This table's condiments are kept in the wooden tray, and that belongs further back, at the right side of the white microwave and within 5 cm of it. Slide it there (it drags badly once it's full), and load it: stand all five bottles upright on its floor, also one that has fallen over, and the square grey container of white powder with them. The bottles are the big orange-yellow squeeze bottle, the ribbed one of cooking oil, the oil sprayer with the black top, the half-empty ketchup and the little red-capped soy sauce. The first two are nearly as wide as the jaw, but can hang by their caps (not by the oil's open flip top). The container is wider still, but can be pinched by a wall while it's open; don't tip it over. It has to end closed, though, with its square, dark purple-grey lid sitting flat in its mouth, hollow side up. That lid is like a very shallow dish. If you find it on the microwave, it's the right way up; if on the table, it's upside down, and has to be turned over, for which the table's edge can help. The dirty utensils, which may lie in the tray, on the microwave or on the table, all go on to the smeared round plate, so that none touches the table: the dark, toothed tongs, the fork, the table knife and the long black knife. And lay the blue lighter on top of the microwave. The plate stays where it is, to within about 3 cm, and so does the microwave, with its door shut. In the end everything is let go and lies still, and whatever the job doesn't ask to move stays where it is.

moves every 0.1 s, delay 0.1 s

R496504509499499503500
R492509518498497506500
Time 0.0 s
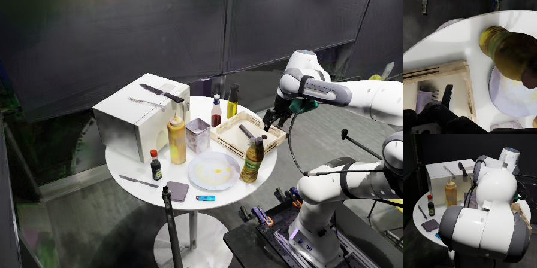C539 R577696493481598496421482442089e640623387

R487515531496497508460
R484519539495497508460
R482520544494497507463
R483522548494501502473
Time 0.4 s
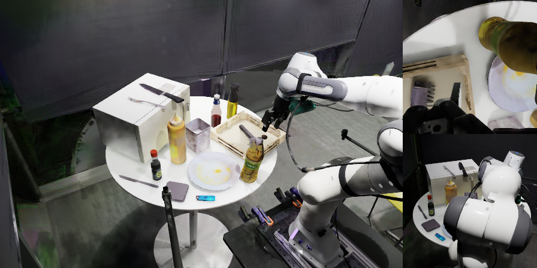C539 R575701500475596493423475441071e638619394

R486524549494505496484
R488524548495507493494
R490525548496510489500
R492526548498512486500
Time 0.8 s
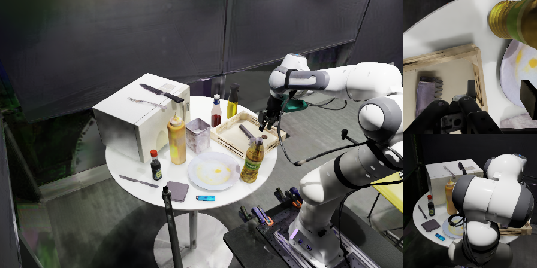C539 R573708511477597489420475446049e630613409

R494523542499511486500
R496523543501509487500
R497523545503507488500
R499524548504506489500
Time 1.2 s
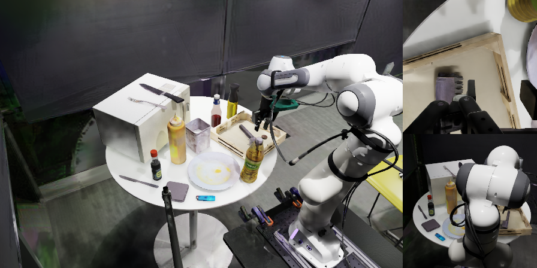C539 R571717522487599489412483455049e620611422

R499519540503505491500
R498520541503504492500
R497521543504503493500
R497524547504502494500
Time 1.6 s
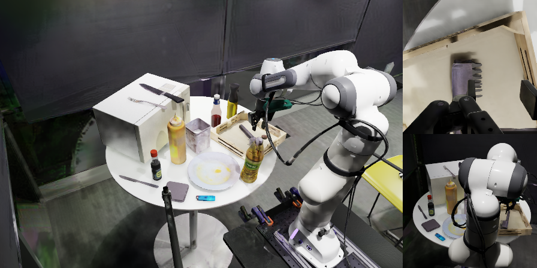C539 R571724532494599492410491458049e613611432

R498520539503501495500
R498522540503501496500
R498523543504500496500
R498525546504500497500
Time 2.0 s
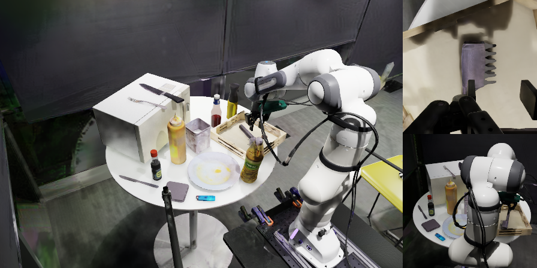C539 R570731541497600495409495459049e607613442

R499521539503499498500
R499522535502499498500
R498520530502498499500
R497519527
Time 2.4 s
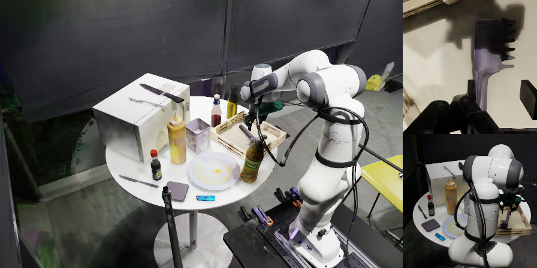C539 R570738550500600497409499459049e602616450

R496516524
R496513521502499501500
R496510518
R496509515
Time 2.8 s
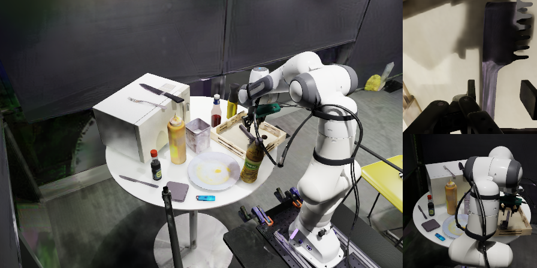C539 R570743555501600498409501458049e599619455

R497507513
R497507513
R497507513
R496507512
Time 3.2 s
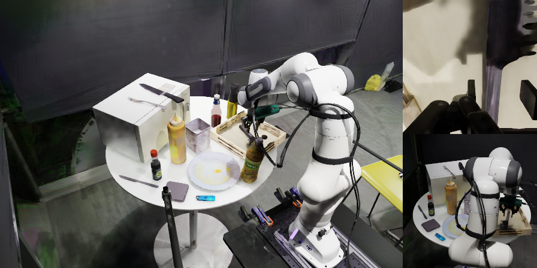C539 R570746557502600499409501458049e597621458

R496505511
R496502509
R496500508
R496498508
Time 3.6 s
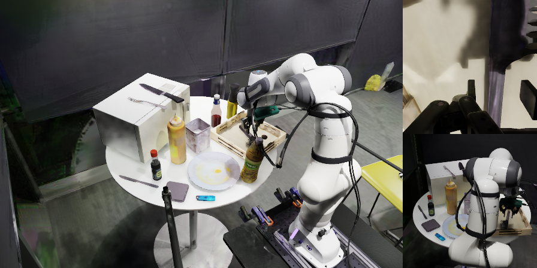C539 R570748558502600499409501458049e596622459

R496498507
R496498507
R497499506
R498500504
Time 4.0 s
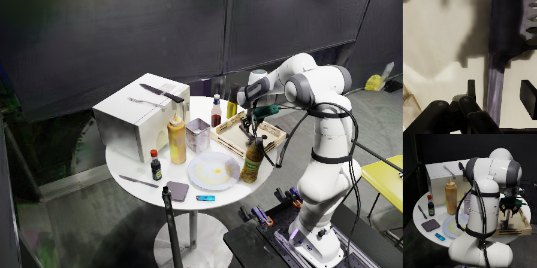C539 R569748559501600499409500458049e596622459

R499500502
hold
hold
hold
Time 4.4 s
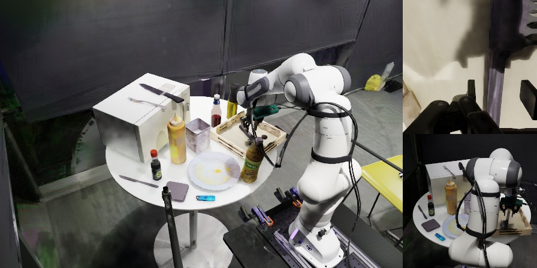C539 R569748560500600499409500458049e596622460

hold
R500509497
R500516495500502500500
R500517495
R501519494
R501518494
R501516494
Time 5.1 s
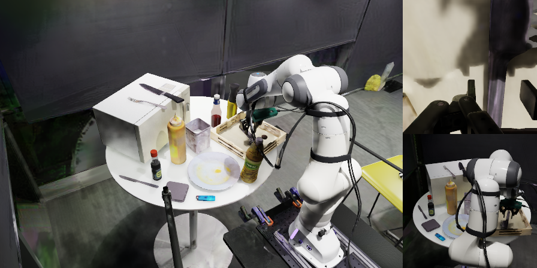C539 R568752560500600499409500458049e595624462

R502514495
R502512495
R502511495
R502510495
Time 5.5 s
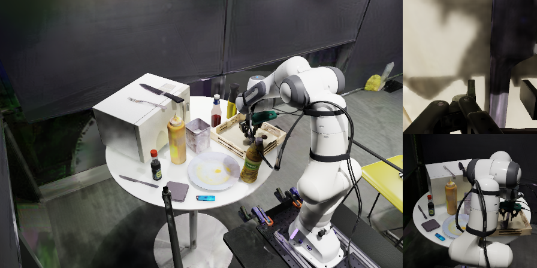C539 R568756560500600499409500459049e594625464

R501510495
R501510495
R501507494
R502504494
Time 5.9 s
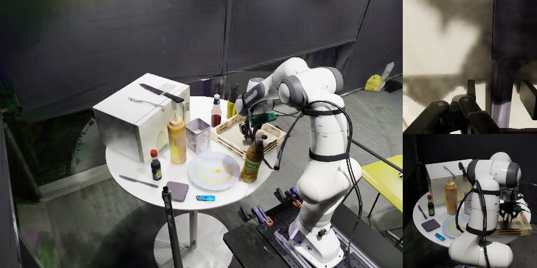C539 R568759560500600499409500459049e593626465

R502502495
R502500495
R502500495
R501500495
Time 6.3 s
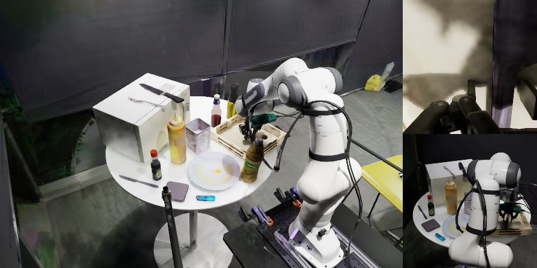C539 R568760560500600499409500459049e593626465

R501499495500500500460
R501498496500500500460
R501499496500500500460
R502500496500500500464
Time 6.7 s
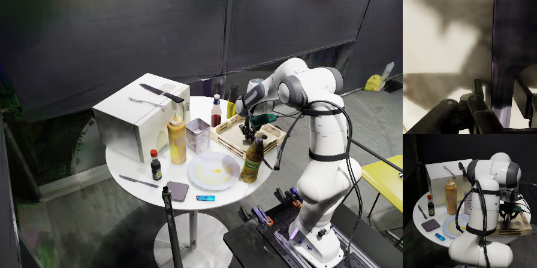C539 R568760559500600500409500459031e593626465

R502501496500500500474
R501501496500500500481
R501501496500500500481
R501501496500500500481
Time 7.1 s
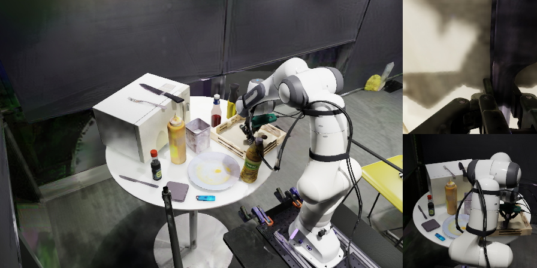C539 R568760559500600500409500459019e593626465

R501501497
R501501498
hold
hold
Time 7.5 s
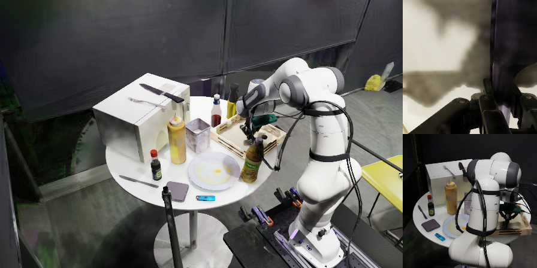C539 R569760559500600501409500459019e594625464

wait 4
R500495499
R500489499
R499477498
R499465498
R489452486501507496490
R481444474503513492490
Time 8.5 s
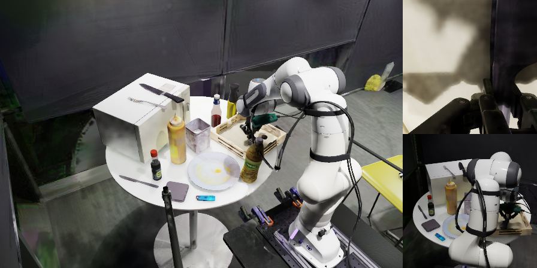C539 R569757558499600500408499460019e594624462

R474449464504515490490
R471458459504514491490
R474467459503514491490
R487476472502511493490
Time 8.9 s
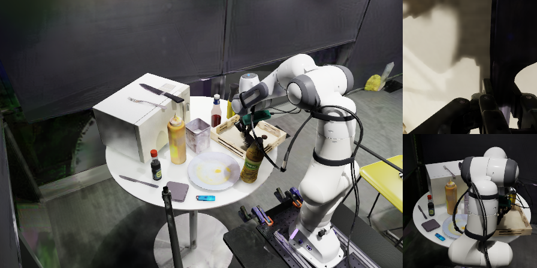C539 R560746547507600502405507471019e596619453

R488479475502508494490
R486480475502506494490
R481479470502505494490
R483480477502504495490
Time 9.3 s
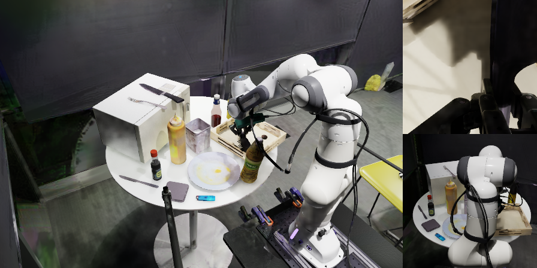C539 R554743538512599501403512477019e597616447

R480481475501501496490
R479482474500499497490
R476482470500497497490
R481483477501498498490
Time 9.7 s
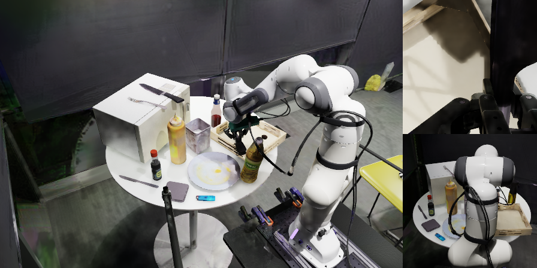C539 R547742528514599500404514476019e597615444

R479484476500495499490
R478485474500492499490
R475485469499489500490
R480486477499491500490
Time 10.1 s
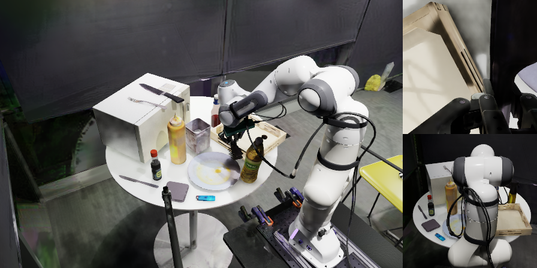C539 R540741519515599500406514469019e597614441

R479486475498488501490
R477487473497485502490
R478488475497486502490
R474488471497483503490
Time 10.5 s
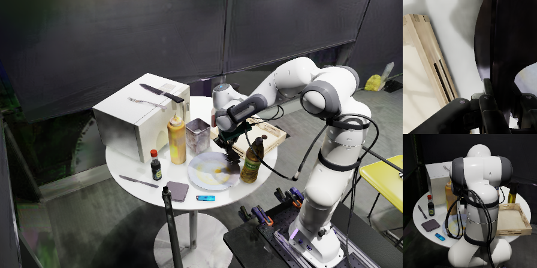C539 R534741511514599499411512456019e597614438

R472489468497480504490
R478489477498484503490
R477489476498483504490
R476490476498481505490
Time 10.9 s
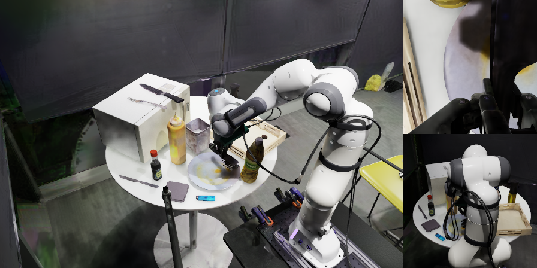C539 R528741501513599498421509440019e597613436

R474491473498477506490
R473492471499475506490
R474493470500475507490
R476494471501475507490
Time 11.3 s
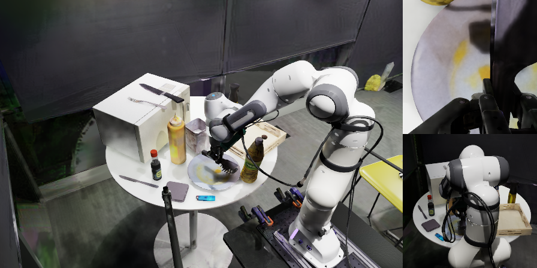C539 R522742492510599497437504423019e597613434

R479498472501475508490
R481502474501475508490
R486500483501482507490
R488504489501487506490
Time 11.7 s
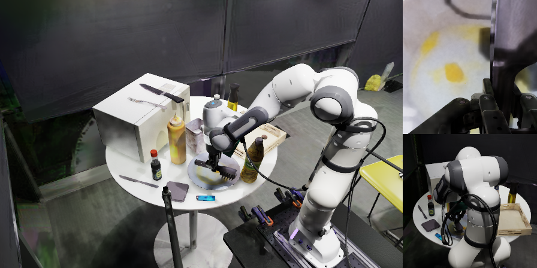C539 R517745483505600498459501409019e598612432

R489505493502490505490
R488506495502492505490
R488503497501494504490
R488503500501497503490
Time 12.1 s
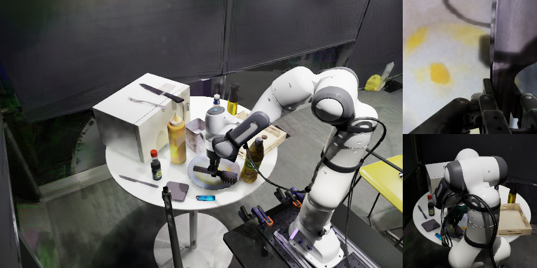C539 R517749479502600499469500405019e598612431

R487503503
R486504504
R486504504
R486504504
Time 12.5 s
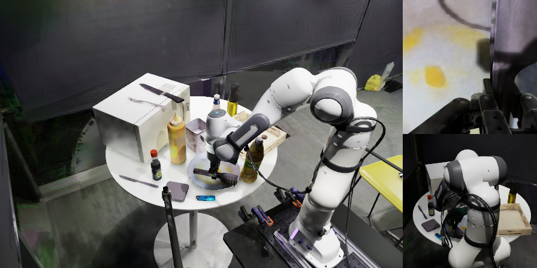C539 R518751478502600499471500404019e597613432

R486505504
R486505504
R487503504
R487500505
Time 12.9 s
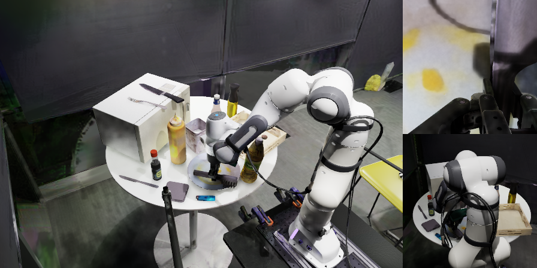C539 R518754478502600499471500404019e595613433

R486497505
R486496505
R486496505
R486496505
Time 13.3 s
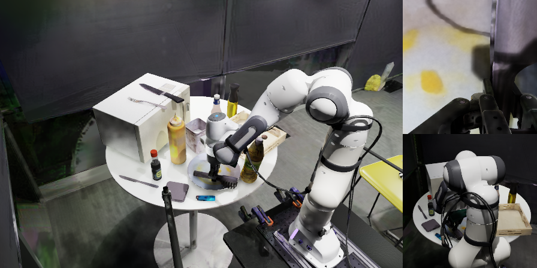C539 R517755478502600499471500404019e595613433

R488496504
R490497504
R493498503
R496499503
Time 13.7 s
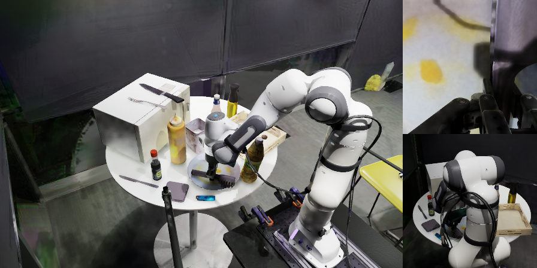C539 R515754479500600500471500404019e594613433

hold
hold
R503500500
R503499500
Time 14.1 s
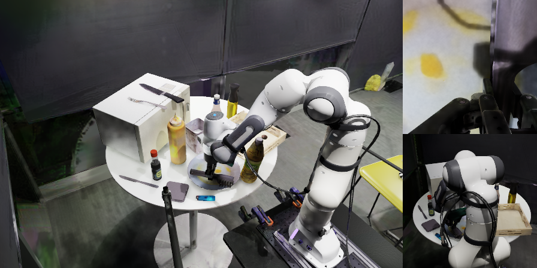C539 R513754480499600500471500404019e593614434

R502499499
R502499499
R502499498
R502499498
R502499499
R502499499
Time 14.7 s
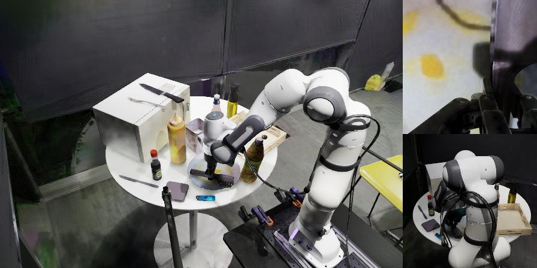C539 R514754480500600500471500404019e593614434

R502499499
hold
hold
R501498500500500500514
R501498500500500500512
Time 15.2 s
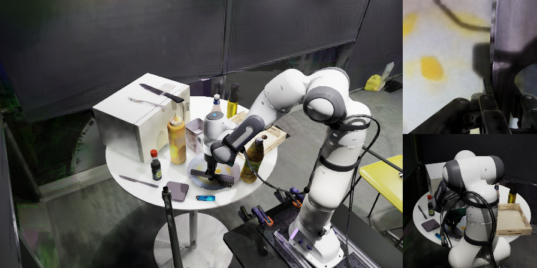C539 R514754479500600500471500404019e593614434

R501498500500500500512
hold
hold
hold
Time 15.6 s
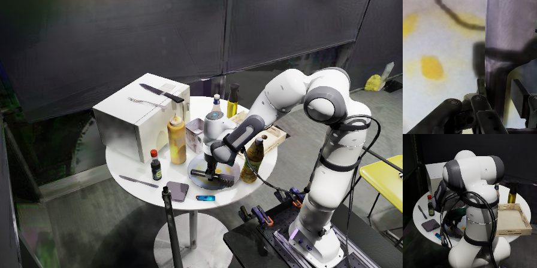C539 R514754479500600500471500404031e593614434

hold
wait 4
R500490500
R501480500
R500459500
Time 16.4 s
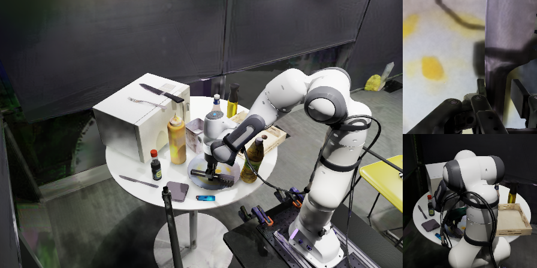C539 R514753479500600500471500404031e595613433

R498441501
R481434502501500503534
R465434502502501505534
R454449502502501506531
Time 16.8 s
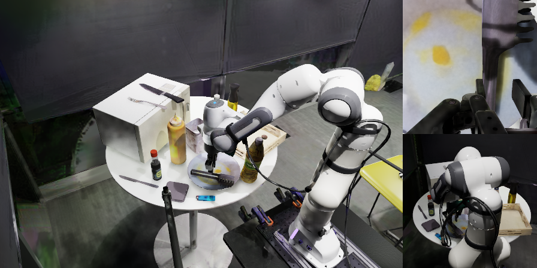C539 R513738480499600500470500405038e602611429

R450465501502501505522
R449478502501502504512
R459489502501502503500
R457492504500502503500
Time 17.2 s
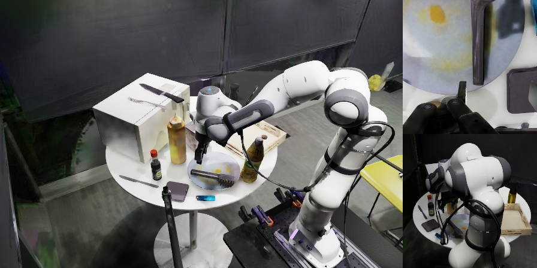C539 R501724480493600503469501405065e603611427

R454492505500501503500
R448489505501501504500
R456492504501501503500
R454492504501502503500
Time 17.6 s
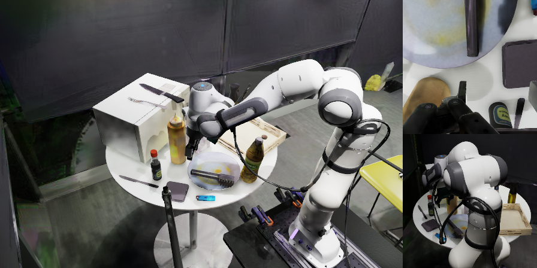C539 R491719481488599505468501405065e599612428

R452491505501502503500
R448488506501502504500
R456492506
R455492506501501502500
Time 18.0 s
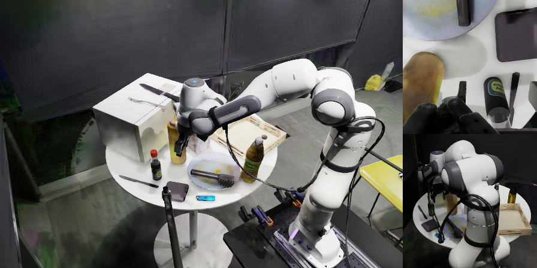C539 R480714481484598506466500406065e595613430

R452492506501501503500
R449490506502501503500
R456494506
R459501507502501502500
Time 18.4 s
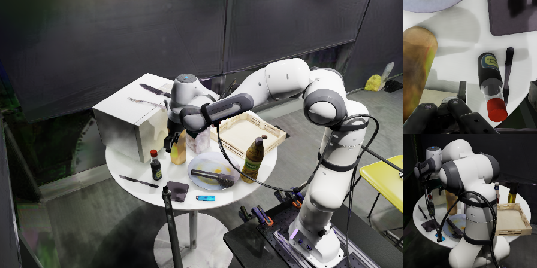C539 R469709482479598507465499406065e590614432

R462506509
R464509509502501501500
R466510509
R470510508502500501500
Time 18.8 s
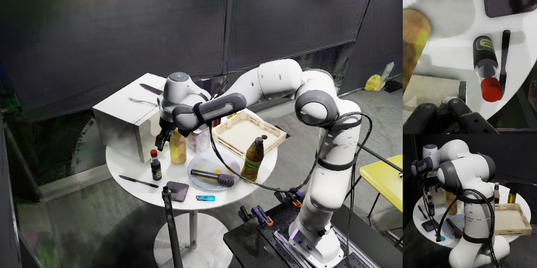C539 R461708482477597508464499407065e585616434

R475512507
R479513507
R481514507
R481515507
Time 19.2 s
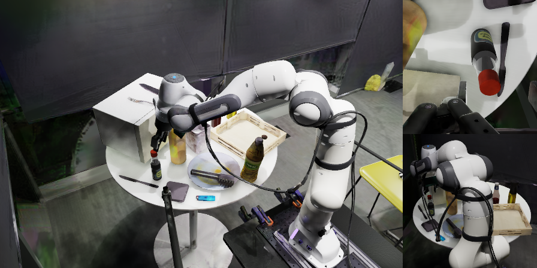C539 R457710483477597507463499407065e581618435

R481515507
R481515507502500502500
R482513507502500502500
R484511506502500502500
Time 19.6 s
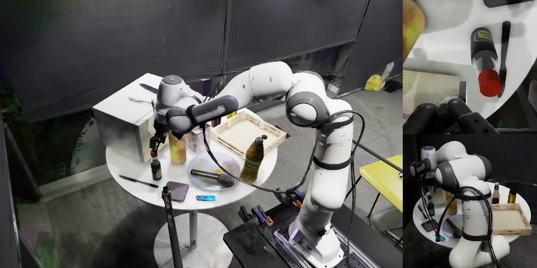C539 R456712483478597507463499407065e579619436

R486509506
R487507505
R487507505
R487507505
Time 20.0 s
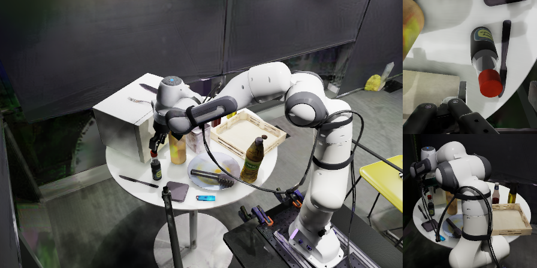C539 R455713483477597507463498407065e578619437

R489507505
R492506504
R495503503
R499500503
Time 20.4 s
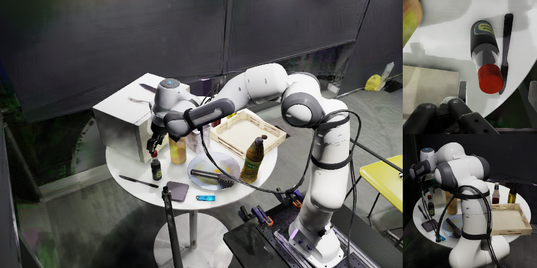C539 R452715484476597509463500407065e577621437

R501498502
R502497501
R503498500
R503499499
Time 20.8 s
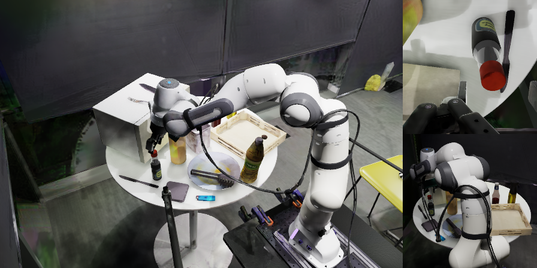C539 R451714485476597509463500407065e576621438

R503499498
R503499498
R503499499
R503500499
R503500499
R501509501
R499516502
R498518503
R495522504
R493522504
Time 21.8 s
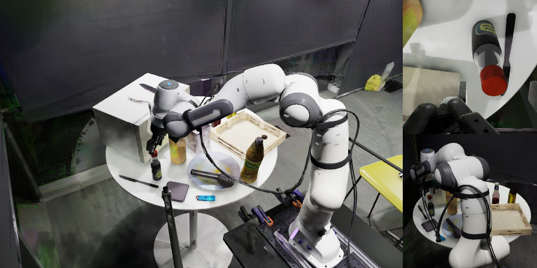C539 R452717485477597509463500407065e575622438

R493521504
R493518503
R493515503
R494514503
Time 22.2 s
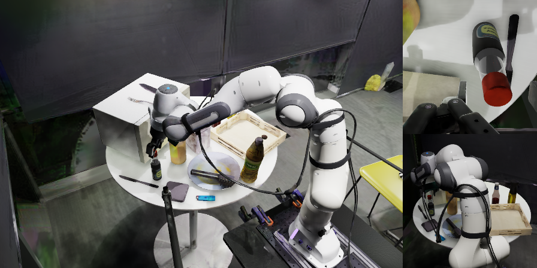C539 R451721485477597509463500407065e573623439

R494514503
R494514503
R494512503
R495509503
